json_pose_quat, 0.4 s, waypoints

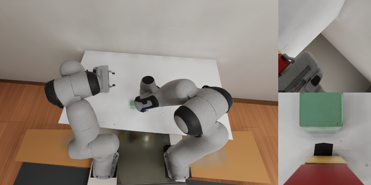R 357 -25 70, -1 2 -100, 100 1 -1, 47. L 480 209 176, 0 -100 0, 71 0 71, 77. Camera -134 26 1067, 49 0 -87, 1 -100 1
{"right": {"position": [0.357, -0.025, 0.070], "rotation": [0.009, -0.704, -0.710, -0.003], "gripper": 0.047}, "left": {"position": [0.480, 0.209, 0.176], "rotation": [0.653, 0.654, 0.269, -0.272], "gripper": 0.077}}

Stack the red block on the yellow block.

{"right": {"position": [0.361, -0.016, 0.066], "rotation": [0.002, -0.707, -0.708, 0.001], "gripper": 0.078}, "left": {"rotation": [0.652, 0.654, 0.270, -0.272], "gripper": 0.078}}
